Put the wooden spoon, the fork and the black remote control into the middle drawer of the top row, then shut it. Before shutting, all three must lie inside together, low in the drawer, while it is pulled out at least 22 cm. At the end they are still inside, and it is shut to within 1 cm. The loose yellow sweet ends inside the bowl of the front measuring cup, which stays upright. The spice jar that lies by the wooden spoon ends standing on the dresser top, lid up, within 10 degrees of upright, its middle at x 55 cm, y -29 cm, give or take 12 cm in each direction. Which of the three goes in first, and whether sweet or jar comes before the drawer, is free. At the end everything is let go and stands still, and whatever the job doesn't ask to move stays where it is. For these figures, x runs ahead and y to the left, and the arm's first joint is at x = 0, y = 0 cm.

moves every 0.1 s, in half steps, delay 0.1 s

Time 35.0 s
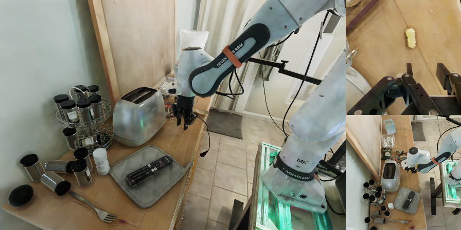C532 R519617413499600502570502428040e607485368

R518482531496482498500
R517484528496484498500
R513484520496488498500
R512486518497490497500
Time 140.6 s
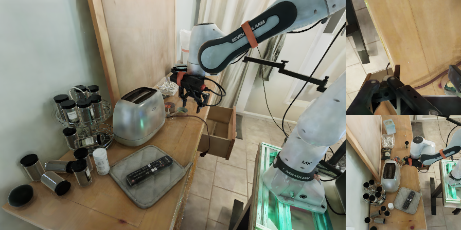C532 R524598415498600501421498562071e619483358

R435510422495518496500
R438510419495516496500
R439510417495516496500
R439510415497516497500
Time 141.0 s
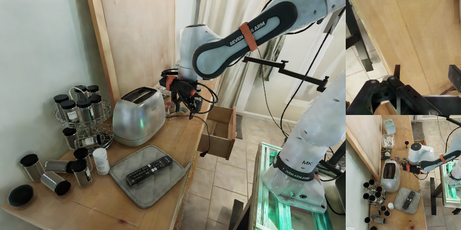C532 R517599405498600501424498565071e617484358

R442510414497516497500
R443510412497516497500
R444510415497516497500
R445510413497516497500
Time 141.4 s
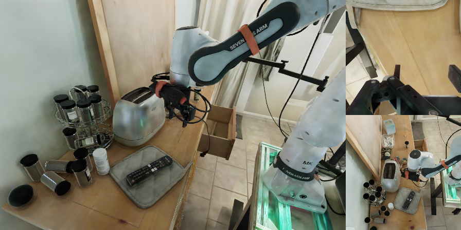C532 R509600390499600501428498569071e614484358

R447512414497516497500
R448512414497516497500
R451512413499516497500
R451512413500516496500
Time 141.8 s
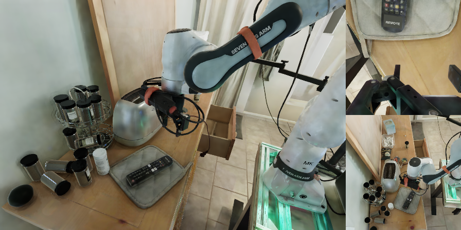C532 R503601376499600500431499573071e611484358

R450514415500514496500
R452514420502514496500
R462512444502512496500
R465512453502510496500
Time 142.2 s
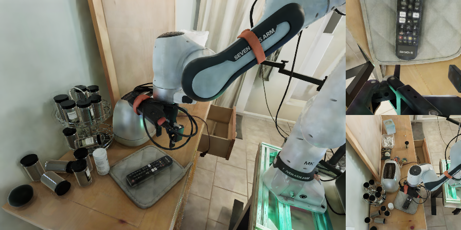C532 R499602364499600499434500575071e608485359

R468510461502510496500
R469510464503510497500
R471508465503510497500
R476508475503508497500
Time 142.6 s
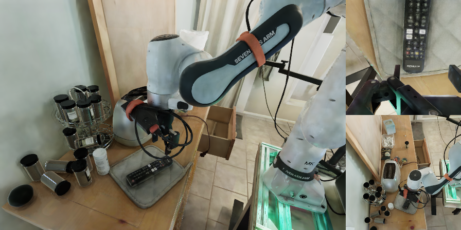C532 R496602358499600499436500577071e605485361

R478506480503508497500
R480506485503506497500
R482506486503506497500
R483508484503506497500
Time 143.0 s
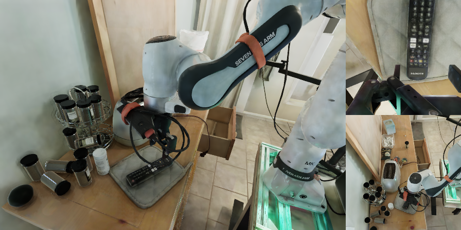C532 R494603354499600499437500578071e603486361

R483508482503506497500
R483508482503506497500
R483506489503506497500
R485506494503506497500
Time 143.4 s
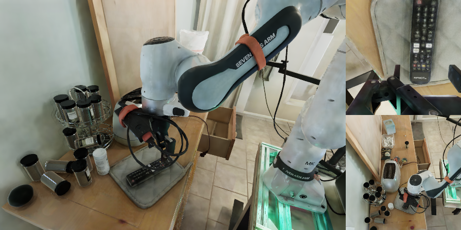C532 R493603352499600499438500578071e602486362

R487504499503506497500
R488504502503506497500
R488504502503506497500
R490504503503504497500
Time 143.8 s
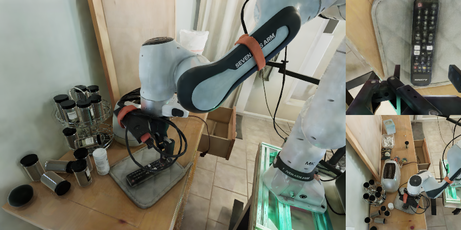C532 R493603351499600498438501579071e601486362

R490506503503504497500
R490506503503504497500
R490506503503504497500
R490506503503504497500
R490504503503504497500
R491504501
R496504500
hold
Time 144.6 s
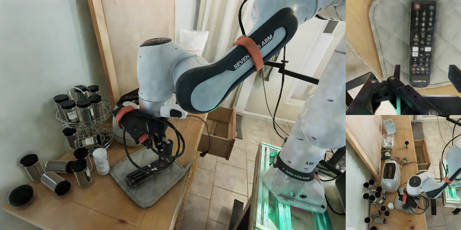C532 R492603351499600499439500579071e600486363

hold
hold
hold
hold
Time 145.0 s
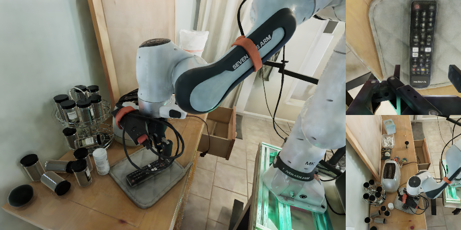C532 R492604351499600499439500580071e599487363

hold
hold
hold
hold
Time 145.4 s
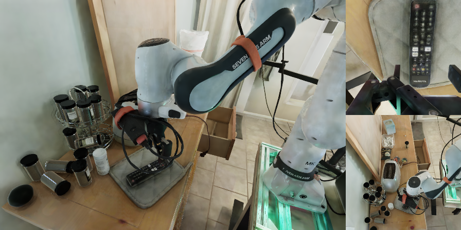C532 R492604351500600500440500580071e599487363

hold
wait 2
R491518496
R481538492
R478564491
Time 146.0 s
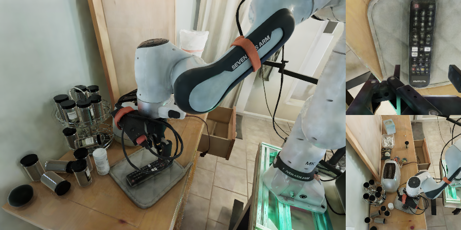C532 R492605351501600501440500580071e597487364

R474584489
R476584490
R480576492
R483558493
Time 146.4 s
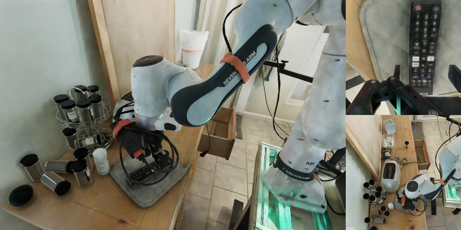C532 R490616351502600501440500580071e591490368

R485542494496498505500
R488522493498498506500e486506497
R488510493498498506500e495502491
R490502494498500506500
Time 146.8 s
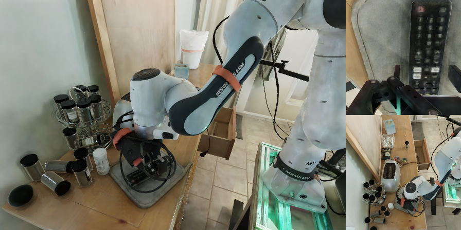C532 R490622351503600501440501580071e586492370

R490496492498500506500
R491496494498500506460
R493496495496500505460
R493496495496500505460
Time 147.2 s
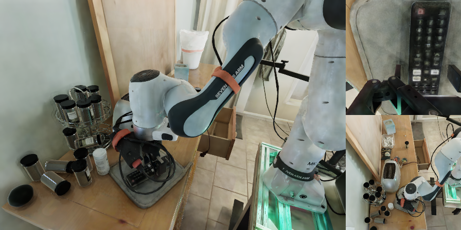C532 R489622351503600501439500579059e586492369

R494498493496500505460
R494498493496500505460
R496498494496500505460
R496498494496500505460
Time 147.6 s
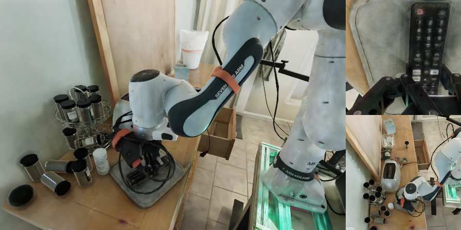C532 R489622351503600501439500579043e586492369

R496498494496500505460
R496498494496500505490
R496498494496500505490
R496498494496500505490
R500498496
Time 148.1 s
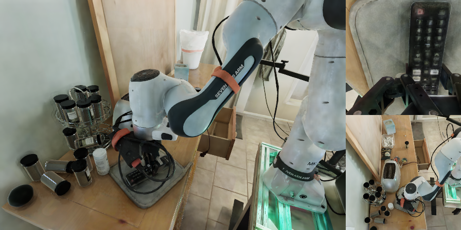C532 R488621351501600501439500580043e586492369

R503476497
R505452498
R505418498
R506388500
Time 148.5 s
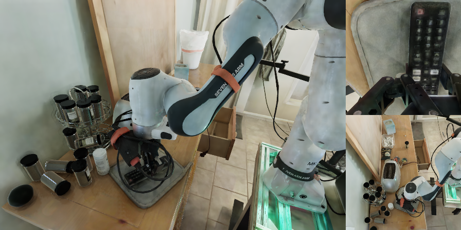C532 R487620350500600499440501580043e587492369

R512404503
R516430502
R519462501
R521484502
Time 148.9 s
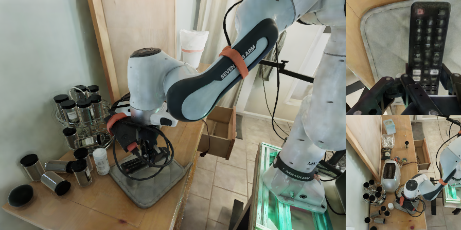C532 R486608350498600500440499580043e592489366

R518492503
R518494503
R516494502
R516494502
R517494500
R517494500
R517494500
R514492502
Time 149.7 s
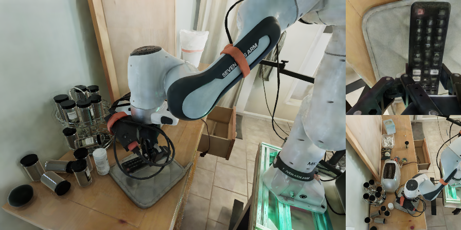C532 R487608350499600500440500580043e593489366

R512492503
R507492503
R506494502
R506494502
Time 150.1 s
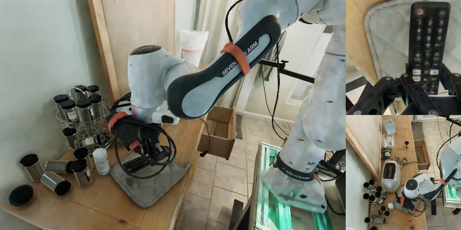C532 R488607350500600499439501579043e594489366

R506494502
R506494502
R506494502
R506494502
R506494502
R504496502
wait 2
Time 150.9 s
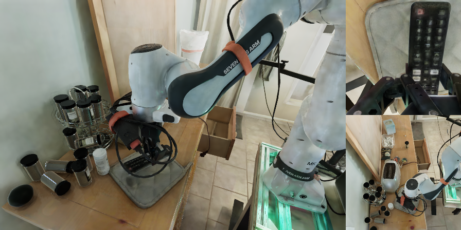C532 R488606350500600500439501579043e594488365

hold
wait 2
R508500523500498500490
R516498545500496500490
R525494571500492500490
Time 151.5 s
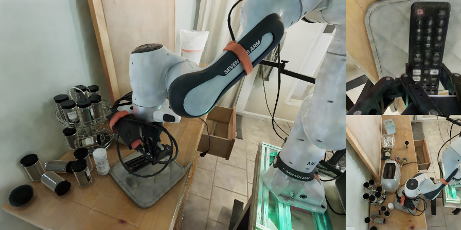C532 R489607352501600499439501579043e596488365

R532490586502492501490
R535488594501490503490
R540488594501490503490
R540486594501490503490
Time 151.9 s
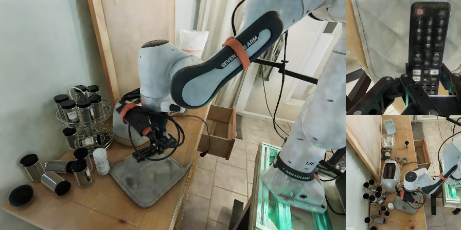C532 R494606365501600499435502576043e600487365

R539488591501490503490
R539488589503490503490
R539488589501490503490
R540488587501490503490
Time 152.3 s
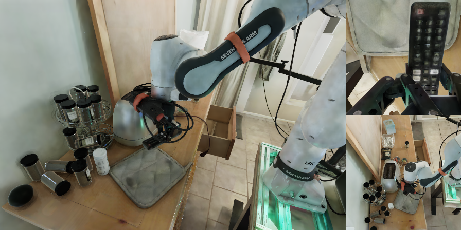C532 R499604377501600499432502573043e604485364

R542488588501490503490
R544490589501490503490
R545490587501490503490
R547490586501490503490
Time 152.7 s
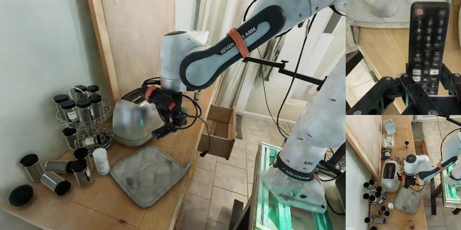C532 R506603392501600499428501569043e609484363

R548490584502488501490
R549490582502488501490
R551492581502488501490
R553492582500490500490
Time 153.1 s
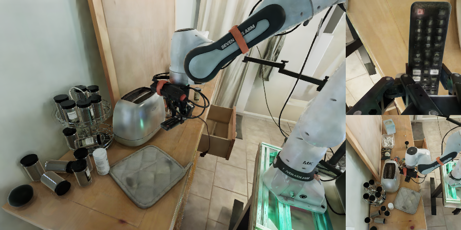C532 R513602405501600500424501565043e612484363

R554492580500490500490
R556492581500490500490
R557492579500488500490
R559492578500488500490
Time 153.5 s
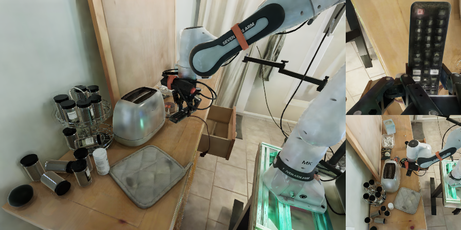C532 R521601417500600499421501562043e615484363

R562492577500488500490
R564494576500490500490
R564494576503490499490
R565494574503488499490
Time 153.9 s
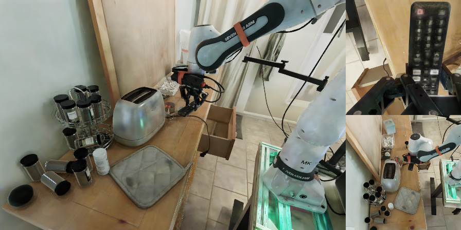C532 R529600427500600499419500558043e617483363

R567494575503488499490
R569496575503488497490
R572496577503488497490
R574498578503488497490
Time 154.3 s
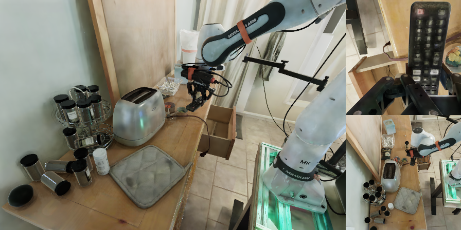C532 R539599439498600498416499554043e619483364

R577498576504488495490
R580498575504486495490
R580498575505486493490
R580498573505486493490
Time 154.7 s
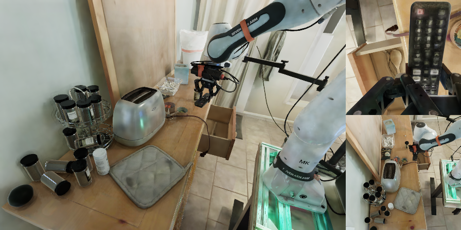C532 R549599448497600498413499550043e620483365

R582498574503488493490
R582498574502488494490
R581496576502488494490
R583498577503486493490
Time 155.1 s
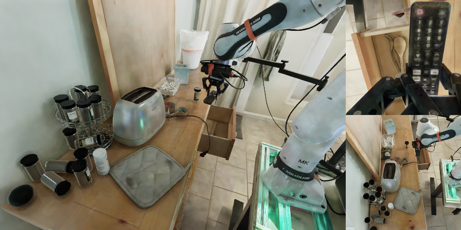C532 R561599457497600498411498545043e622483366

R582500579503486493490
R582504579503488493490
R581514578501488492490
R581524582502488490490
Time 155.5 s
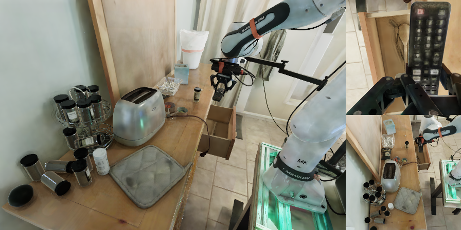C532 R573598466496600499409496540043e623483368

R578532584502488490490
R575546586502488490490
R571556587504488491490
R566564587503490493490
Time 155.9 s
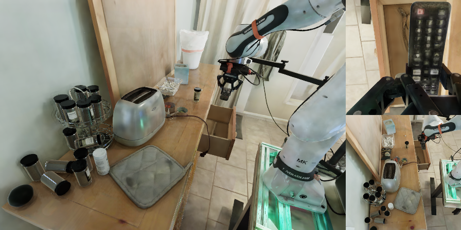C532 R584602473496600498407497536043e622484372

R558578582503490493490
R550586579502492494490
R542594573502494494490
R531600567502496496490
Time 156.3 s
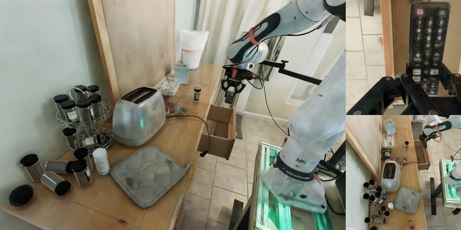C532 R592611480497600498405498533043e619486381

R525606562
R519608560
R514612555502496496490
R511614552e469550604
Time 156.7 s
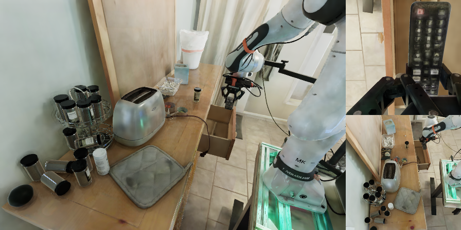C532 R595623484497600498405498532043e615488390

R508614549e471554603
R501616550
R497616550503498499490
R492616553
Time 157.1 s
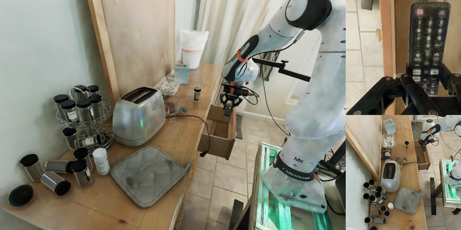C532 R597637487497600498405498532043e612494401

R488616558500498500490
R486616561
R483616564
R483616562502498501490
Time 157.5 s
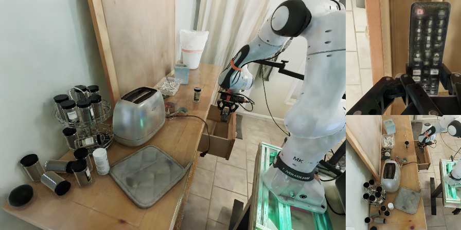C532 R596650492496600497405498532043e609502412

R480616559
R483614552
R485606543
R488586536
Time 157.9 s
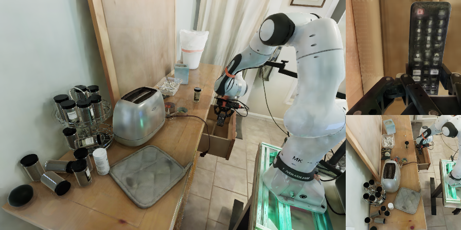C532 R593665497495600496405497532043e607512422

R488576530
R489566526
R491560522
R494554519
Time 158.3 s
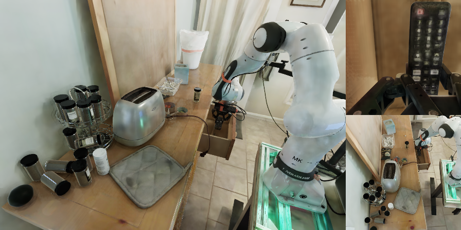C532 R592672499495600496405497532043e606518427

R495550517
R495548517
R496546516
R494546515
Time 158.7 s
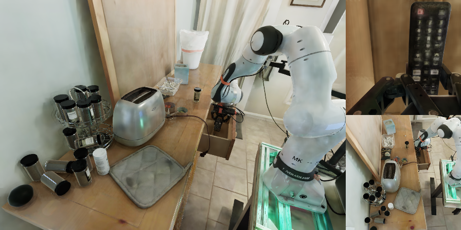C532 R592676499495600496405497532043e605521429

R494546515
R495540513
R497536514
R497530514
